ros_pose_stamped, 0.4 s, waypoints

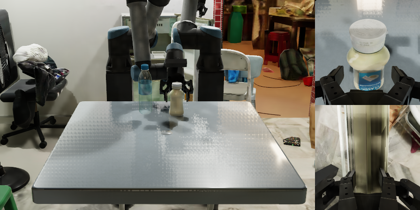R 755 -245 252, -12 19 -98, 41 -89 -22, 36. L -616 -38 62, -82 0 -58, 0 100 0, 78. Camera -2289 47 562, 95 0 -30, 0 -100 -1
right_pose: {position: {x: 0.7552, y: -0.2454, z: 0.2524}, orientation: {x: -0.970, y: -0.215, z: 0.037, w: 0.104}}
right_gripper: {position: 0.0357}
left_pose: {position: {x: -0.6162, y: -0.0377, z: 0.0619}, orientation: {x: -0.001, y: -0.888, z: 0.001, w: 0.460}}
left_gripper: {position: 0.0779}

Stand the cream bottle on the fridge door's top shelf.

right_pose: {position: {x: 0.7552, y: -0.2455, z: 0.2524}, orientation: {x: -0.970, y: -0.215, z: 0.037, w: 0.104}}
right_gripper: {position: 0.0003}
left_pose: {position: {x: -0.6317, y: -0.0370, z: 0.0525}, orientation: {x: 0.000, y: -0.888, z: 0.001, w: 0.460}}
left_gripper: {position: 0.0783}
